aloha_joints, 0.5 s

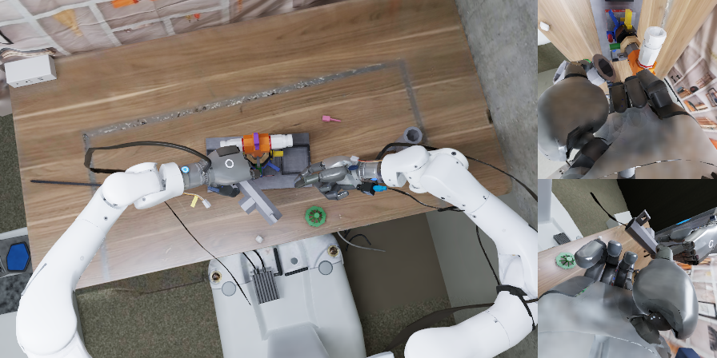R joints -5 -75 -45 -118 95 -61 14, 435 -90 279, -30 94 -15, -24 8 97, 58, tips -57 -125 241, -55 -197 241, -11 -127 172, 11 -127 167, 23 -134 139. L joints -63 46 136 -94 10 -40 9, 476 46 252, 5 -5 -100, 49 -87 7, 36, tips -74 142 220, -75 192 222, -32 148 127, -13 151 125, 2 166 111. Camera 290 20 1384, 16 -3 -99, -21 -98 0
[-1.094, 0.794, 2.372, -1.638, 0.170, -0.695, 0.155, 0.38, -0.074, 0.142, 0.220, -0.075, 0.192, 0.222, -0.032, 0.148, 0.127, -0.013, 0.151, 0.125, 0.002, 0.166, 0.111, -0.088, -1.316, -0.789, -2.057, 1.654, -1.067, 0.237, 0.61, -0.057, -0.125, 0.241, -0.055, -0.197, 0.241, -0.011, -0.127, 0.172, 0.011, -0.127, 0.167, 0.023, -0.134, 0.139]

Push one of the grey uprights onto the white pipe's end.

[-1.056, 0.713, 2.277, -1.640, 0.150, -0.702, 0.112, 0.00, -0.074, 0.142, 0.220, -0.075, 0.192, 0.222, -0.032, 0.148, 0.127, -0.013, 0.151, 0.125, 0.002, 0.166, 0.111, -0.080, -1.288, -0.818, -2.009, 1.640, -1.128, 0.293, 0.63, -0.057, -0.126, 0.241, -0.054, -0.196, 0.241, -0.011, -0.127, 0.172, 0.011, -0.127, 0.167, 0.023, -0.134, 0.139]
